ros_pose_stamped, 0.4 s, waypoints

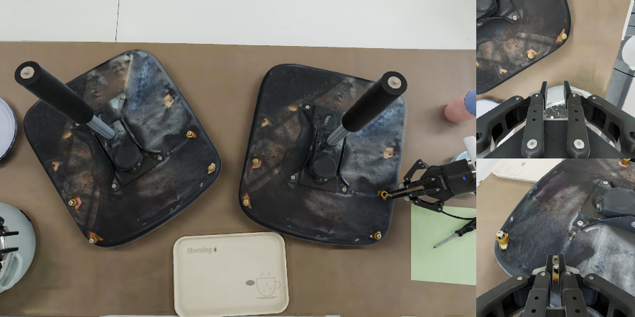R 485 -391 112, -25 73 -63, 95 31 -1, 9. L 377 439 273, 0 -1 -100, -100 -7 0, 26. Camera 450 15 874, 15 -1 -99, 1 -100 1
right_pose: {position: {x: 0.4845, y: -0.3914, z: 0.1124}, orientation: {x: -0.532, y: -0.731, z: -0.245, w: 0.350}}
right_gripper: {position: 0.0090}
left_pose: {position: {x: 0.3767, y: 0.4393, z: 0.2733}, orientation: {x: 0.731, y: -0.682, z: 0.004, w: 0.004}}
left_gripper: {position: 0.0264}

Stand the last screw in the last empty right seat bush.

right_pose: {position: {x: 0.4873, y: -0.3924, z: 0.1059}, orientation: {x: -0.532, y: -0.734, z: -0.243, w: 0.346}}
right_gripper: {position: 0.0003}
left_pose: {position: {x: 0.3776, y: 0.4401, z: 0.2732}, orientation: {x: 0.730, y: -0.683, z: 0.001, w: 0.006}}
left_gripper: {position: 0.0265}
